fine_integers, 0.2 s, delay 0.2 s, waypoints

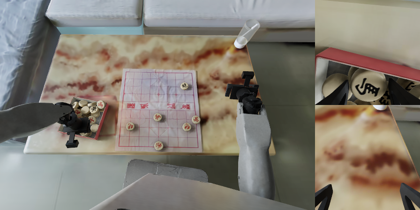R 599 -289 123, 80 -9 -59, 0 -99 15, 89. L 270 458 38, -13 -2 -99, -22 97 1, 51. Base. Head 8 68. Camera 154 66 822, 37 5 -93, 15 -99 0
59910,-28871,12296,26868,1002,13451,8926,26957,45837,3831,3408,-29861,42,5148,0,0,0,1393,11923

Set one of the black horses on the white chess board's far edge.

59906,-28875,12275,26870,1002,13446,8926,27085,45791,3395,3406,-29869,40,4783,-14,0,0,1393,11923
